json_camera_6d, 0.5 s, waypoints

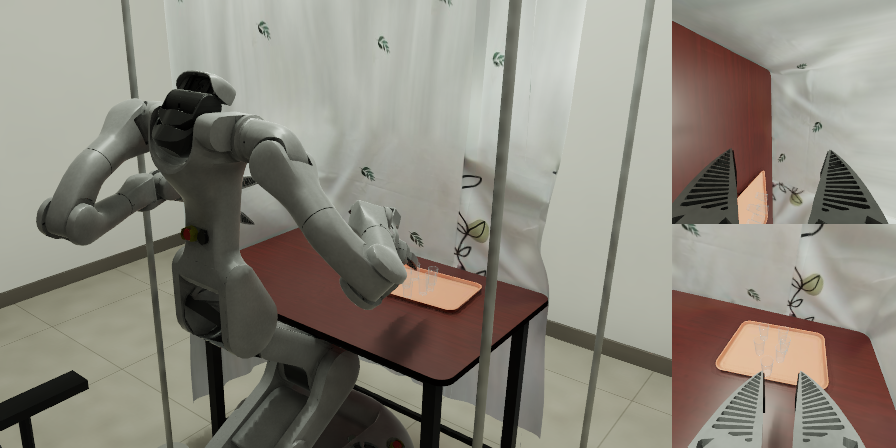R 190 111 1846, 39 33 86, 90 6 -44, 43. L -235 -67 1994, 60 10 79, 25 -97 -7, 119. Camera 890, 0 -94 -34
{"right": {"position": [0.190, 0.111, 1.846], "rotation": [0.201, -0.940, 0.275, 0.897, 0.064, -0.438], "gripper": 0.043}, "left": {"position": [-0.235, -0.067, 1.994], "rotation": [-0.759, -0.235, 0.607, 0.247, -0.967, -0.066], "gripper": 0.119}}

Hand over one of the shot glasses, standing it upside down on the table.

{"right": {"position": [0.203, 0.144, 1.945], "rotation": [0.353, -0.875, 0.331, 0.864, 0.169, -0.473], "gripper": 0.043}, "left": {"position": [-0.235, -0.067, 1.994], "rotation": [-0.759, -0.235, 0.607, 0.247, -0.967, -0.066], "gripper": 0.119}}
